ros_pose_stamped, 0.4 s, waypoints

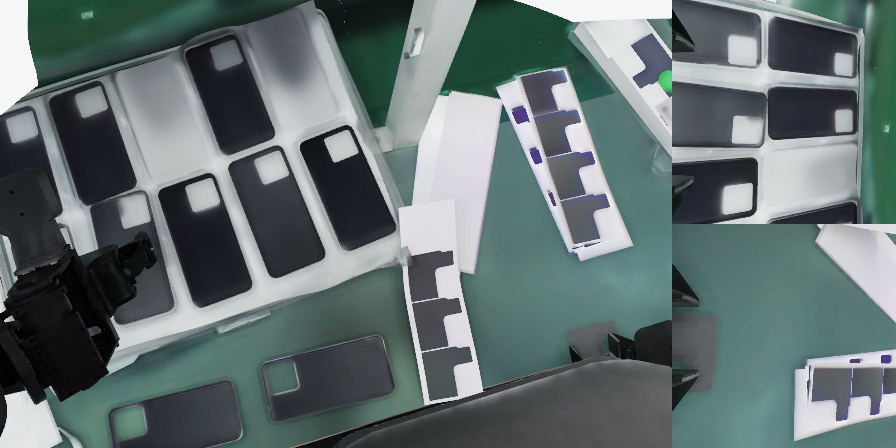R 113 -297 21, 58 0 -82, 2 -100 1, 48. L 373 264 169, 49 5 -87, 10 -100 0, 88. Camera 183 42 865, 22 -6 -97, -27 -96 0
right_pose: {position: {x: 0.1127, y: -0.2971, z: 0.0206}, orientation: {x: 0.953, y: 0.009, z: 0.303, w: 0.000}}
right_gripper: {position: 0.0485}
left_pose: {position: {x: 0.3732, y: 0.2644, z: 0.1686}, orientation: {x: -0.966, y: -0.046, z: -0.255, w: 0.012}}
left_gripper: {position: 0.0883}

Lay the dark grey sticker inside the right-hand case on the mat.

right_pose: {position: {x: 0.1124, y: -0.2961, z: 0.0124}, orientation: {x: 0.954, y: 0.008, z: 0.301, w: 0.001}}
right_gripper: {position: 0.0483}
left_pose: {position: {x: 0.3730, y: 0.2645, z: 0.1686}, orientation: {x: -0.966, y: -0.046, z: -0.256, w: 0.012}}
